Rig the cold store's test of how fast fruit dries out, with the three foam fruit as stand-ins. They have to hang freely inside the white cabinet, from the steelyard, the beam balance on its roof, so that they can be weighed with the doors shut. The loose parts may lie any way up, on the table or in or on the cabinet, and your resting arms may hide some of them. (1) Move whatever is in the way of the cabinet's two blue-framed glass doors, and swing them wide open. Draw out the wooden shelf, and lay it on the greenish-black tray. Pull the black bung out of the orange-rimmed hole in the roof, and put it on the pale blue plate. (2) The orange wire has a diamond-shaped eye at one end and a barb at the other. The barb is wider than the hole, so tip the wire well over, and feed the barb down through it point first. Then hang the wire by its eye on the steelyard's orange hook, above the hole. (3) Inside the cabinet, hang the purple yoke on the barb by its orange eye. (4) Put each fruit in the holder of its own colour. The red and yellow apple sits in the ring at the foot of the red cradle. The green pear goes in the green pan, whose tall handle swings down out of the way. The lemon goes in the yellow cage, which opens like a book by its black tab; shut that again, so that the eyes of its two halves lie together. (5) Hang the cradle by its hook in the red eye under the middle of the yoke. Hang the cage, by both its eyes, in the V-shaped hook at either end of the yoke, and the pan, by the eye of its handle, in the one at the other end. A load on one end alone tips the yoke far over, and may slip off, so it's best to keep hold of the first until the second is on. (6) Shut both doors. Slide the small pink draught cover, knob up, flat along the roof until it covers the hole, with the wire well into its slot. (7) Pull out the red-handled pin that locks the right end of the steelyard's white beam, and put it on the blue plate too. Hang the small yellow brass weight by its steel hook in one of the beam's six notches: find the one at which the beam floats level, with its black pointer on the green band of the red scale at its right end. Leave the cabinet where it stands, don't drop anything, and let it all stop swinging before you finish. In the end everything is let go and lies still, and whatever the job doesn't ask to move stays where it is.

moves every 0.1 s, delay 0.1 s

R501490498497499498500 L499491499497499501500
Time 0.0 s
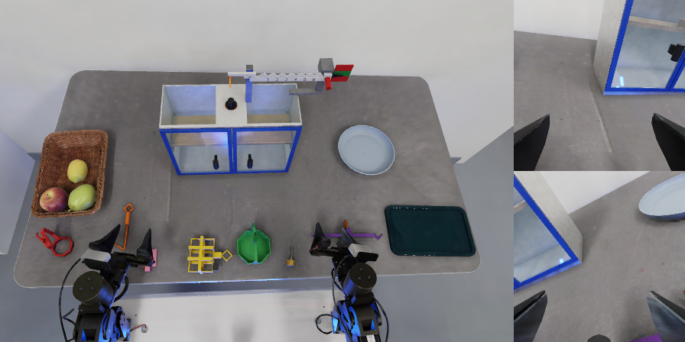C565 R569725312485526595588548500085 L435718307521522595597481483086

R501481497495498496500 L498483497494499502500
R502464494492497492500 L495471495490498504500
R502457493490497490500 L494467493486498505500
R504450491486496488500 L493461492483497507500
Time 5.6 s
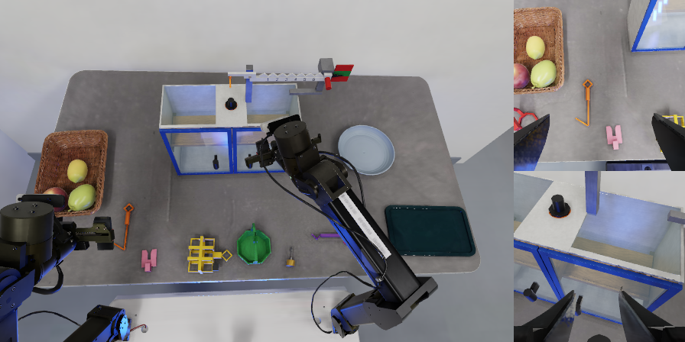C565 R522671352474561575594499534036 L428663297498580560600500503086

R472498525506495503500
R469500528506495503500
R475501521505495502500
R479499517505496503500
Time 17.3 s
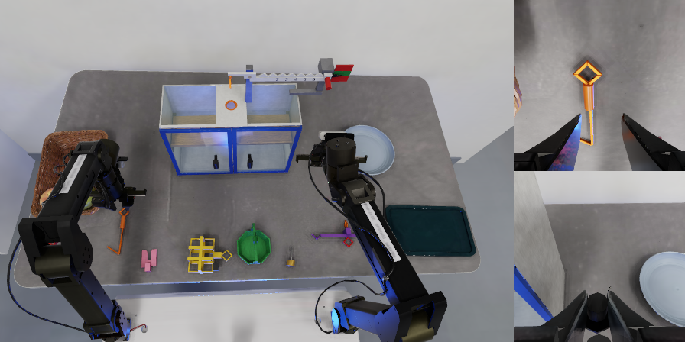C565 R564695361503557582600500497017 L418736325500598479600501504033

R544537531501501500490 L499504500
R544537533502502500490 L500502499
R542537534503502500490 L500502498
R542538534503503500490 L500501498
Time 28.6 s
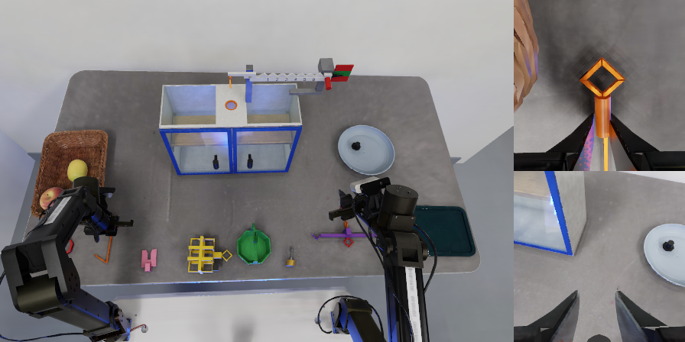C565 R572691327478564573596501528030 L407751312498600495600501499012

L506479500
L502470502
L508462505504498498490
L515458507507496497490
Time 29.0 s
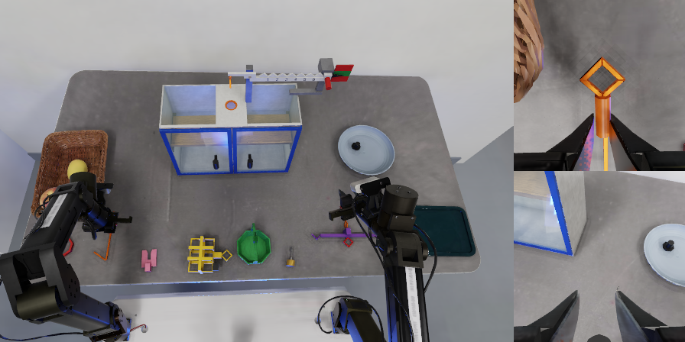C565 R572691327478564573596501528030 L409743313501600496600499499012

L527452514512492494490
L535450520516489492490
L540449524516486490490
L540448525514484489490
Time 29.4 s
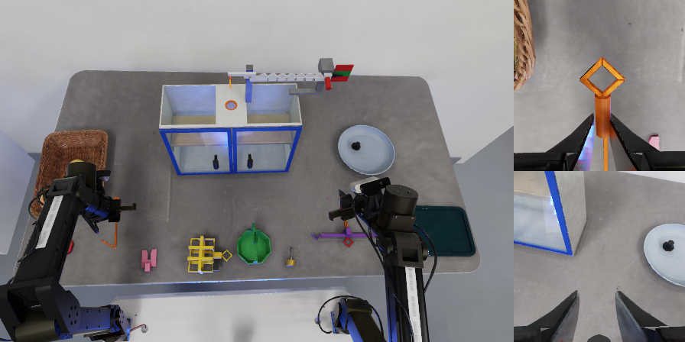C565 R572691327478564573596501528030 L419726319507599514599492506012

L540449525512481489490
L540449525512479489490
L540449526512477489490
L538448526513476490490
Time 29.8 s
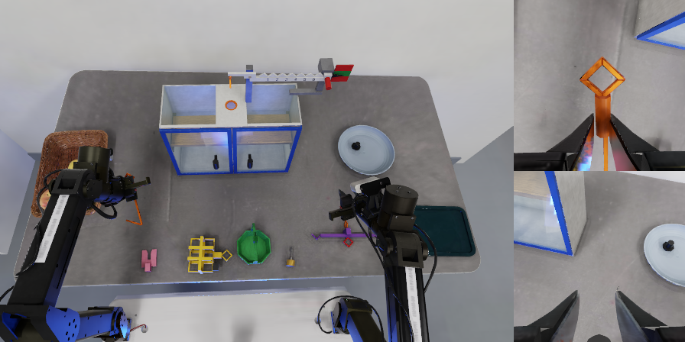C565 R572691327478564573596501528030 L435707330515593533594477524012

L537448527516475490490
L536448528518475489490
L535446529521475488490
L535445530523475487490
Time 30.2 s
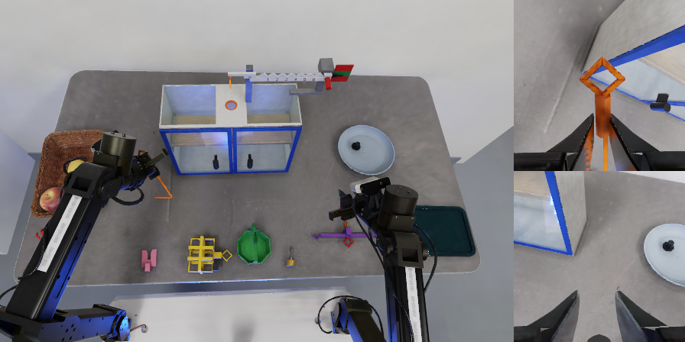C565 R572691327478564573596501528030 L450688339514583554582459541012

L535446530524476485490
L535446531525476484490
L535450532526477484490
L535454534527476484490
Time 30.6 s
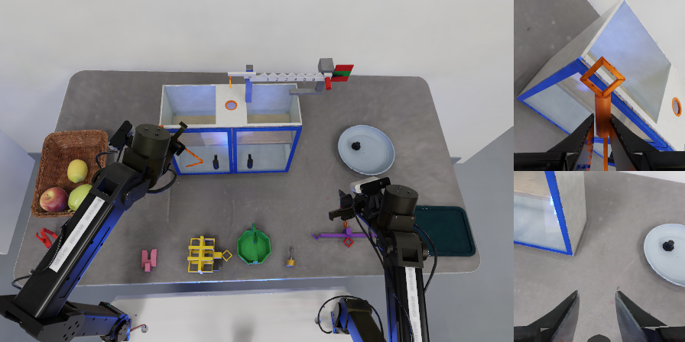C565 R572691327478564573596501528030 L466671350508562578562435545012

L530467536524477485490
L526477536522477487490
L518488534518478490490
L514494532516480492490
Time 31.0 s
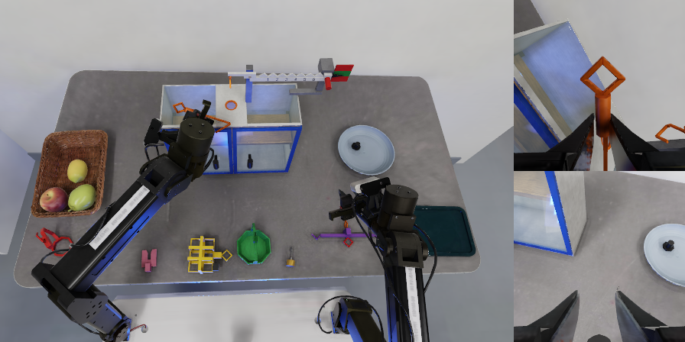C565 R572691327478564573596501528030 L479663363493538592541416537012

L508498527513483493490
L505499523511485494490
L503499517508489496490
L502500512506491498490
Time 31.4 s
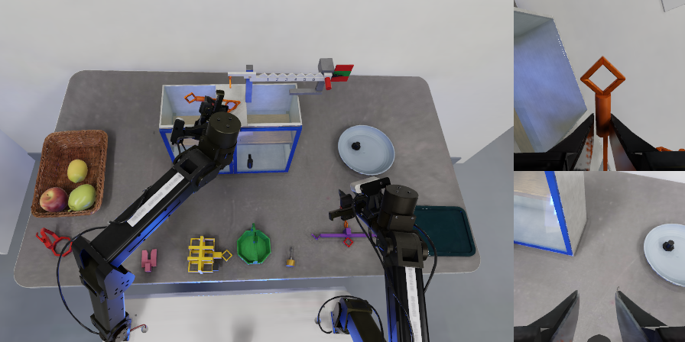C565 R572691327478564573596501528030 L483664373478525594529409531012

L501499507503494499490
L500499504502496499490
L498498501501497499490
L498497500
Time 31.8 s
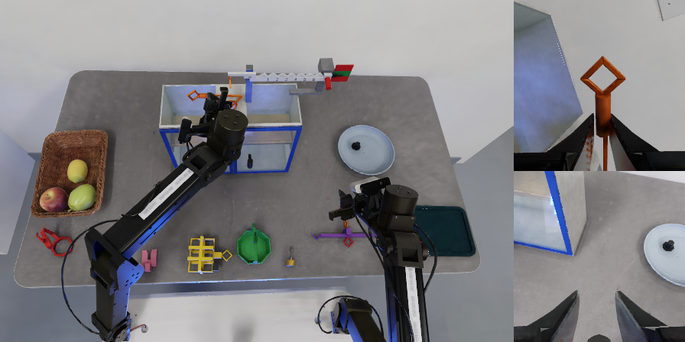C565 R572691327478564573596501528030 L484665376474522594526408529011

L498498500
L498498500
L498498500
L498498500
L498499500
L498499500
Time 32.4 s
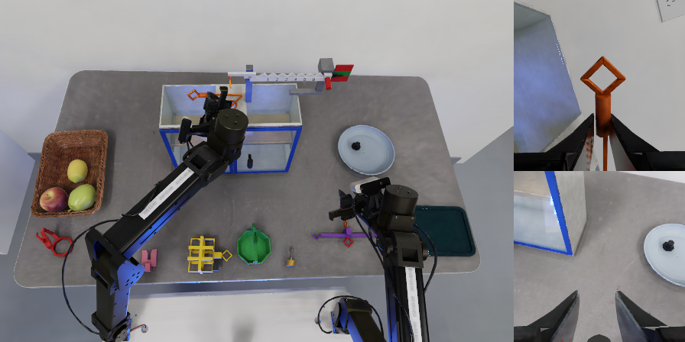C565 R572691327478564573596501528030 L484665376473522594525408529012

hold
hold
L501502501503498500490
L503505503505497500490
L498510501503498501490
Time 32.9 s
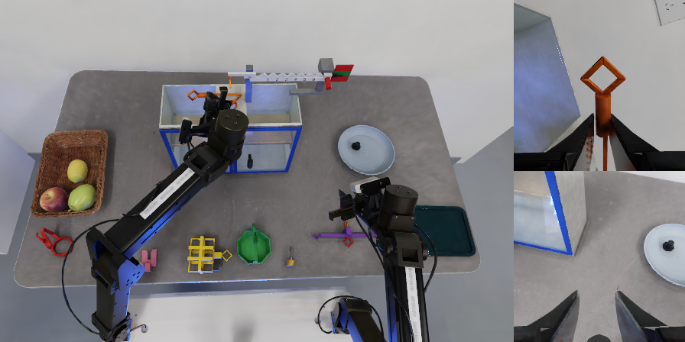C565 R572691327478564573596501528030 L484665376472520594525407528012

L492511497
L488510494500500503490
L487510495499500505490
L492502498499501510490
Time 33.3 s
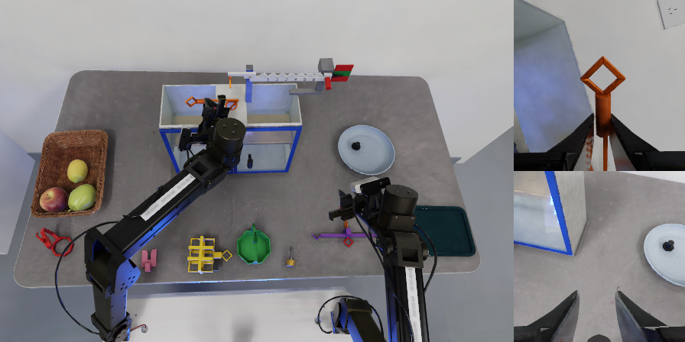C565 R572691327478564573596501528030 L481670375470519594526407527011

L498496500498502515490
L502493501498503519490
L504493501499504521490
L507492502500505521490
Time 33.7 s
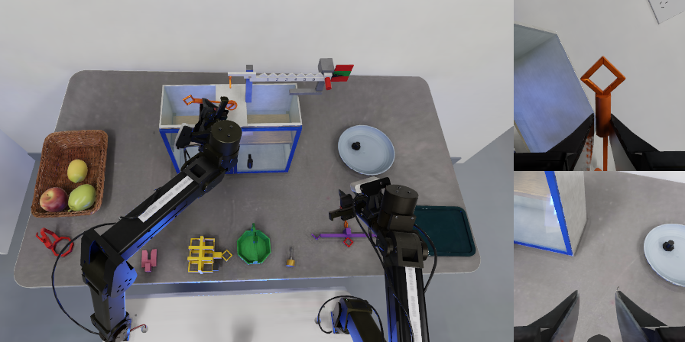C565 R572691327478564573596501528030 L481669375470516594542414528011

L509491502501505521490
L510491502502505521490
L511493502502505521490
L512494502503505521490
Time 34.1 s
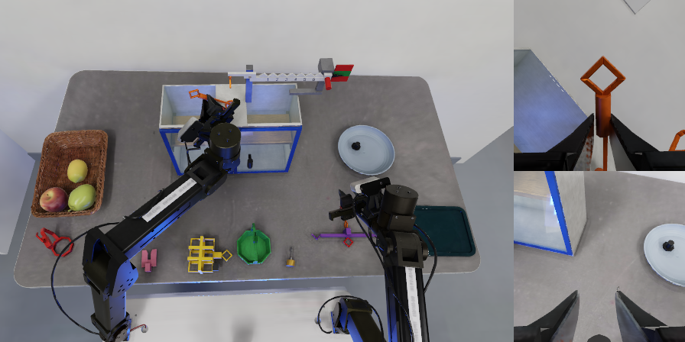C565 R572691327478564573596501528030 L484666375472508596564427524012

L513494502503505521490
L513495502504505521490
L513496501504505521490
L514497501504505521490
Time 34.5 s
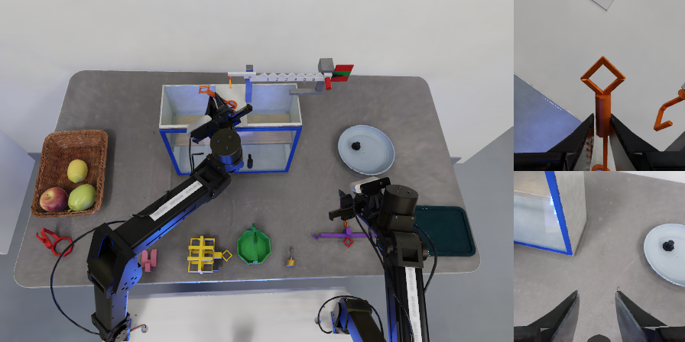C565 R572691327478564573596501528030 L488665376477499597582445518012

L514498501504505521490
L514499500503504521490
L514500500503504521490
L513500499503504520490
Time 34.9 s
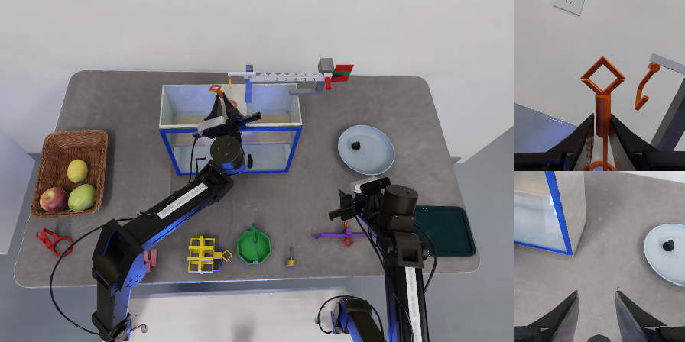C565 R572691327478564573596501528030 L492665377484492598594467513012

L512500499502504517490
L511500499502503514490
L510500499501502513490
L510501498501502513490
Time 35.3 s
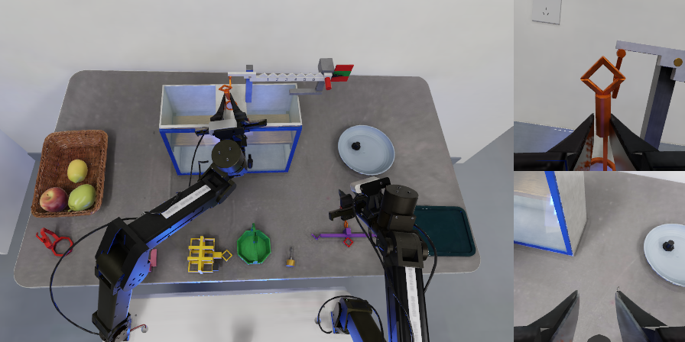C565 R572691327478564573596501528030 L496665376489488599599487509012

L510501498501503513490
L508500499501502509490
L505500499501502505490
L503500500
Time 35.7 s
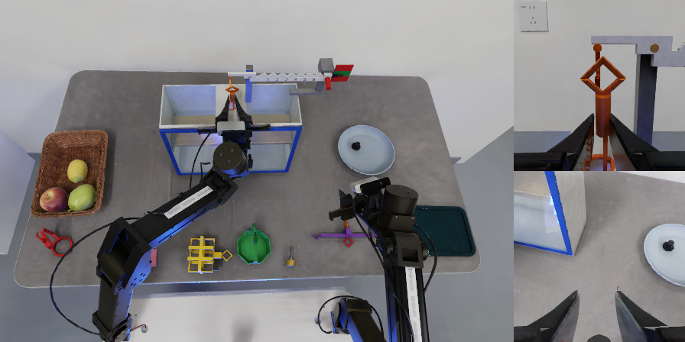C565 R572691327478564573596501528030 L499666376493487599600500507012

L502498500
L501498500
L501498500
hold
L501498500
L501498500
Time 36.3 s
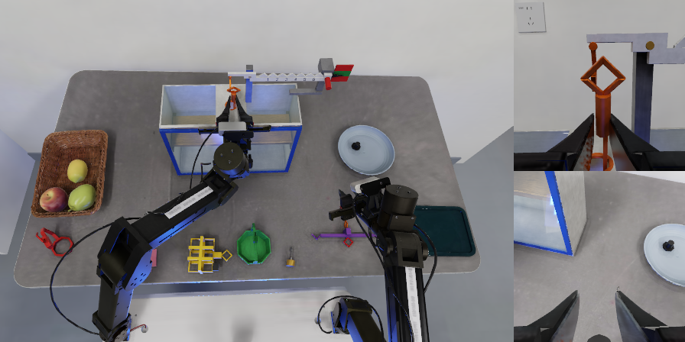C565 R572691327478564573596501528030 L499666376494487599600501507012

hold
hold
hold
hold
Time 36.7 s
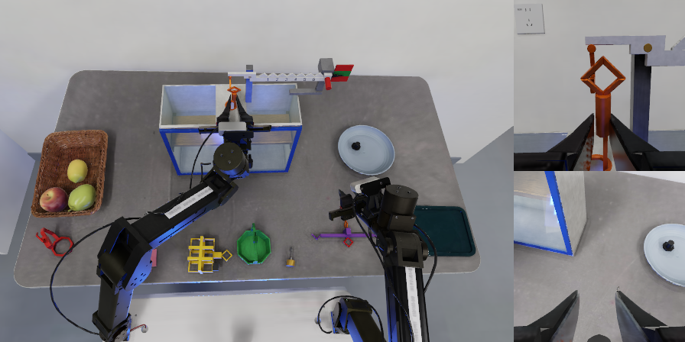C565 R572691327478564573596501528030 L500666376494486599600501506012

L496500500
L492500500500502500490
L493501504497502500490
L497501508495501499490
L500503505496501499490
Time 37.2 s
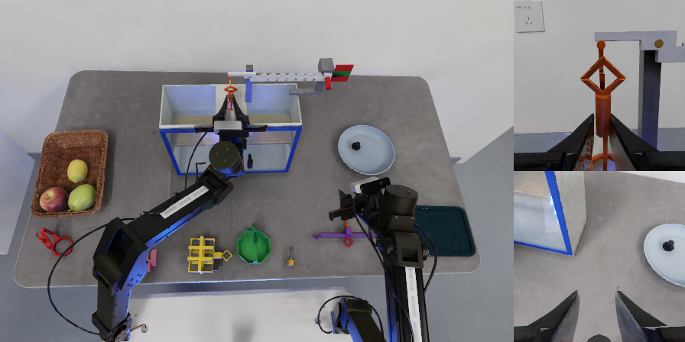C565 R572691327478564573596501528030 L497666377496488599600502505012

L501505504495501499490
L501506505494500500490
L500506505493500500490
L500508502491500499490
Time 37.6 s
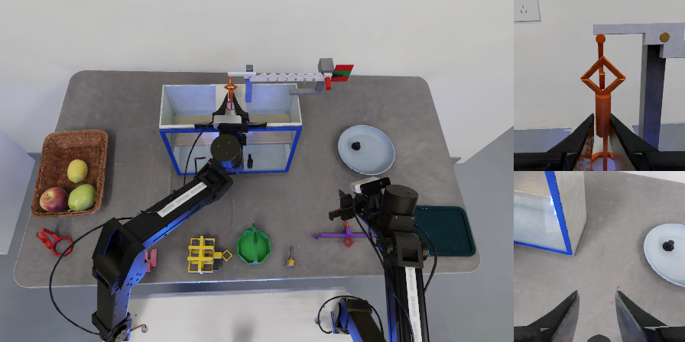C565 R572691327478564573596501528030 L497668379496495600600502504012

L500511500488500499490
L499508499489499499490
L499503498494499499490
hold
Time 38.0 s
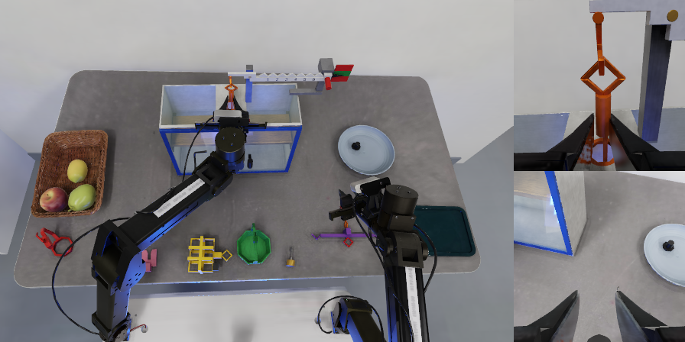C565 R572691327478564573596501528030 L498671379497507600600502503012

hold
hold
hold
hold
